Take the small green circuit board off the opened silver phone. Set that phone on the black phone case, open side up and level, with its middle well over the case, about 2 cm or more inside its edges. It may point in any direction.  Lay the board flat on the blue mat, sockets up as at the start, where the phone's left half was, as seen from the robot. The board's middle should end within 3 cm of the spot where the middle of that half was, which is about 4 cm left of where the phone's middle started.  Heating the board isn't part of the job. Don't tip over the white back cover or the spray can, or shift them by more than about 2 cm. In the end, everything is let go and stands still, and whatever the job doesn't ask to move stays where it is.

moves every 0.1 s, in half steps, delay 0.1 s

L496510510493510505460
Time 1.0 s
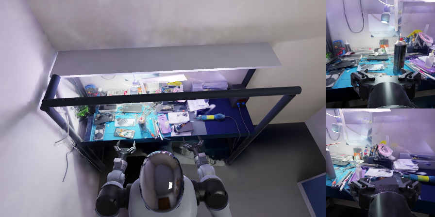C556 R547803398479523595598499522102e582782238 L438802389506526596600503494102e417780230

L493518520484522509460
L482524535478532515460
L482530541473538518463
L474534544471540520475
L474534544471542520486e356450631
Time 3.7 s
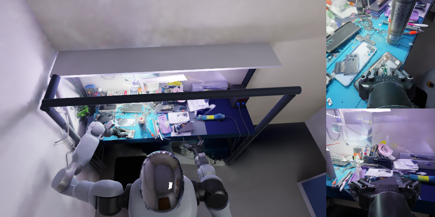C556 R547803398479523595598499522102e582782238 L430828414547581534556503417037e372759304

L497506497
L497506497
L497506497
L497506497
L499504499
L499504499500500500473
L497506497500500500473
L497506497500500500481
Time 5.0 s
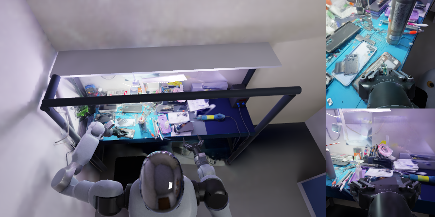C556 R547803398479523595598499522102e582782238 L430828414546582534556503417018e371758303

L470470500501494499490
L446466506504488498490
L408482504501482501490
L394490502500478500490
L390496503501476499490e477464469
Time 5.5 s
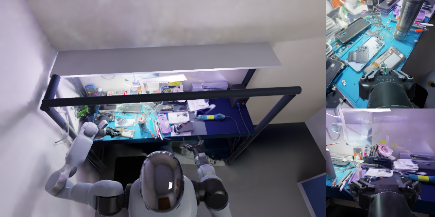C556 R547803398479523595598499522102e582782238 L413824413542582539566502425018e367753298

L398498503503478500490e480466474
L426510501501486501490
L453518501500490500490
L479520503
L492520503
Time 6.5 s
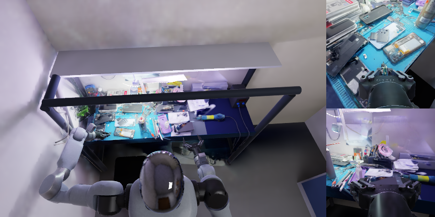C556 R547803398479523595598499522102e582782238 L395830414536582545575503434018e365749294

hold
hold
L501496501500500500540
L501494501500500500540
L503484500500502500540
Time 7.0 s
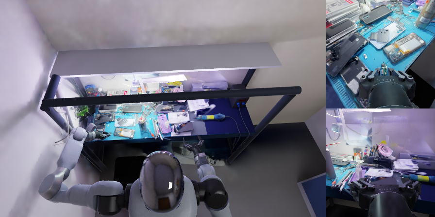C556 R547803398479523595598499522102e582782238 L395830414536582545575503434044e364749294

L504472501500502500540
L514462505501506499528
L527458506501510499516
L536472505501530501505
L543490503500546500500e513504552
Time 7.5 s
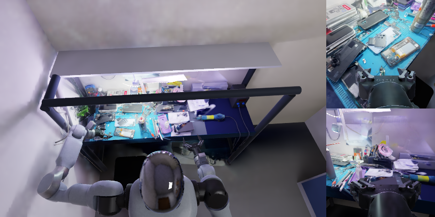C556 R547803398479523595598499522102e582782238 L400823414541582540566503425084e365748298

L546502506500550497500
L544504508500550500500
L550506507500550500500
L551504509501548499500
L549504509500548500500
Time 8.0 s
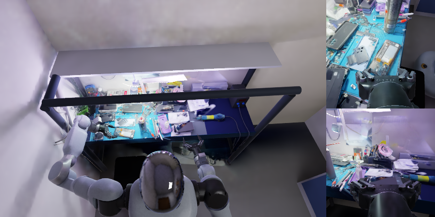C556 R547803398479523595598499522102e582782238 L414824413556581516524503403084e372751315

L549504509500550500500
L543502509500542500500e538486574
L533504505500534500500e530478562
L519502503500524500500
L517502505500518500500
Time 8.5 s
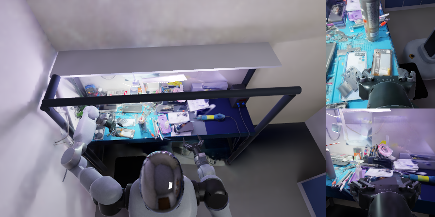C556 R547803398479523595598499522102e582782238 L424825414558581495488503401084e380750331

L506500503500508500500
hold
hold
hold
hold
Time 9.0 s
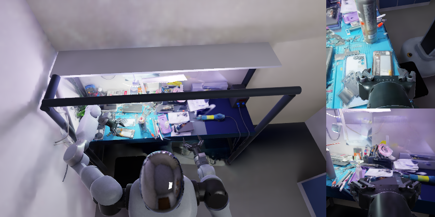C556 R547803398479523595598499522102e582782238 L425826414558581493484503401084e383749334

L499506504
L498516509
L499520507
L499520504e502484513
L497516503e498478511
L493514499
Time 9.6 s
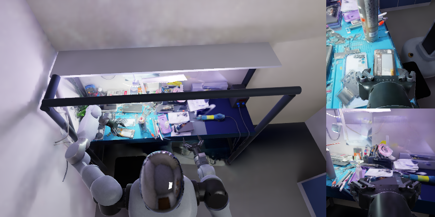C556 R547803398479523595598499522102e582782238 L425830415558581493484503401084e384749336

L497508500
L500502500
hold
hold
L503500500500500500473
L503500500500500500473
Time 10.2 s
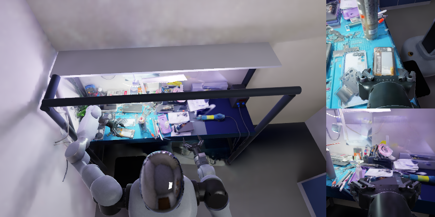C556 R547803398479523595598499522102e582782238 L424830415558581493484503401078e384747337

L501500501500500500481
L500500500500500500487
L500500500500500500487
L500500500500500500487
L500486500
L500470500
L505446518500496500490
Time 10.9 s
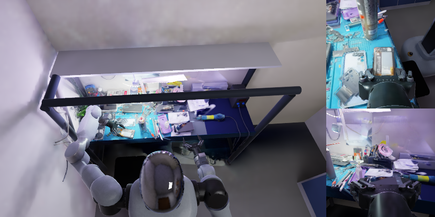C556 R547803398479523595598499522102e582782238 L424829415557582493485502401072e384746337

L512432535501490499490e492460512
L524450575504472498490e504466520
L524480599501454501490
L532494612500448500490
L531490619500448500490
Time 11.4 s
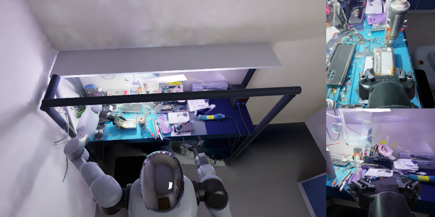C556 R547803398479523595598499522102e582782238 L430821434556582510514502401072e386742342

L531486624501446499490
L531486624501446499490
L527488610501448499490
L525488601501450499490
L515504570500468500490
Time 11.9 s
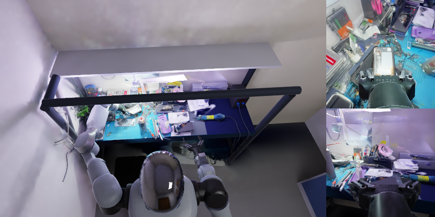C556 R547803398479523595598499522102e582782238 L437819464545582536559503419072e398744350

L514518545501486499490
L497524524501494499490
L492526512
L495522503
L497516500
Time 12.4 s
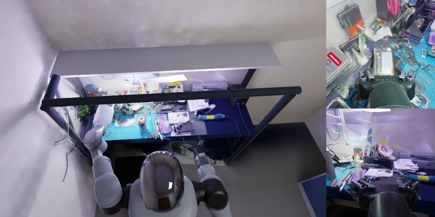C556 R547803398479523595598499522102e582782238 L439825470543582538564503423072e406745355

L499506501
hold
hold
hold
L500498503500500500514
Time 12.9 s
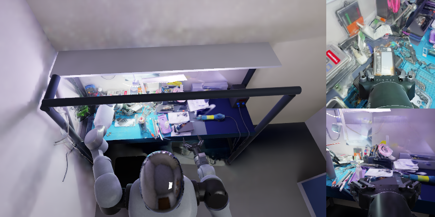C556 R547803398479523595598499522102e582782238 L439826470543582539564503423072e406746355

L500498503500500500514
L500498500500500500511
hold
hold
hold
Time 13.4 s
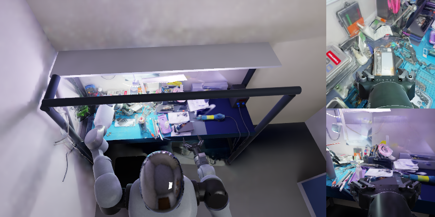C556 R547803398479523595598499522102e582782238 L439825470543581539564503423084e406746355

hold
L499486499
L499470499
L480458474500498500500
L463456451501496499500
L443478420503496500500
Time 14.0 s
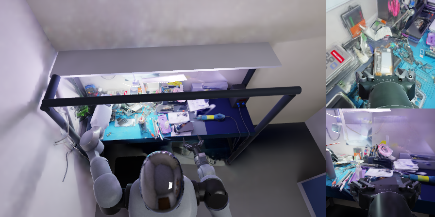C556 R547803398479523595598499522102e582782238 L433819465542582540567502425084e396745347

L444494401503496500500
L440502393500496500500
L441498396500496500500
L439498397501494499500
L435502396500494500500
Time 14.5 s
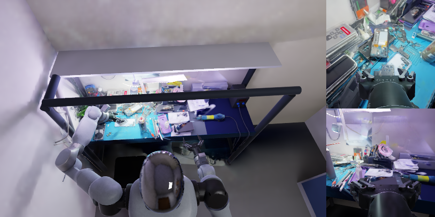C556 R547803398479523595598499522102e582782238 L414819440539582543572503430084e373745321

L434506397500494500500
L435504402501494499500
L447518418
L461526438
L479526457
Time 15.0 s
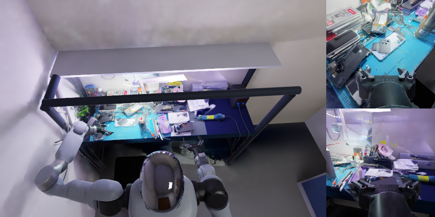C556 R547803398479523595598499522102e582782238 L398822418537581545575502433084e362738300

L479522470
L493512483
L498506493
hold
hold
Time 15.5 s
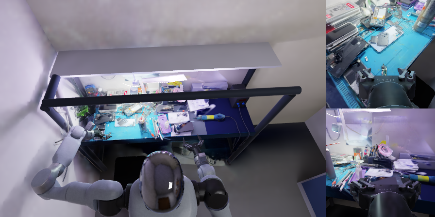C556 R547803398479523595598499522102e582782238 L395825414537581545575502434084e361736297

L501506499500502500460
L501512499500502500460
L500520497499502501460
L500526497499502501478
L500524497500500500490
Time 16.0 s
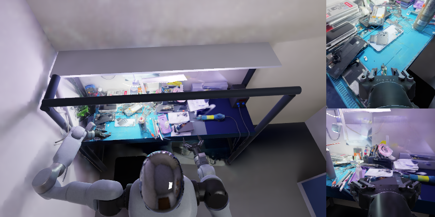C556 R547803398479523595598499522102e582782238 L396828414537582544573503432037e361737297

L497520497
L497512497
L499506499
hold
hold
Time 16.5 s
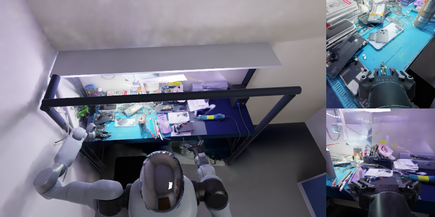C556 R547803398479523595598499522102e582782238 L396830414537581544574503432035e361738298

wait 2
L499502499500500500475
L499502499500500500475
L499502499499500501482
L499502499499500501492
L499502499500500500492
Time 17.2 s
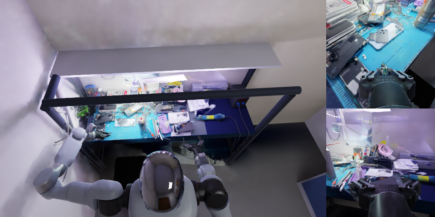C556 R547803398479523595598499522102e582782238 L396830414537581544574503432018e361738298

L499502499500500500492
L506488500
L511474502
L549474512
L583476521
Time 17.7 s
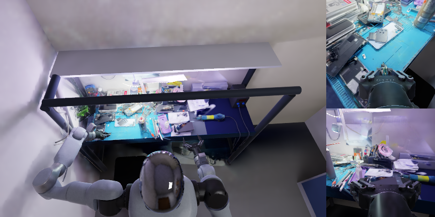C556 R547803398479523595598499522102e582782238 L397829414535583544575503434018e362738298

L596482522
L582484520
L555494517
L539502513
L517506508
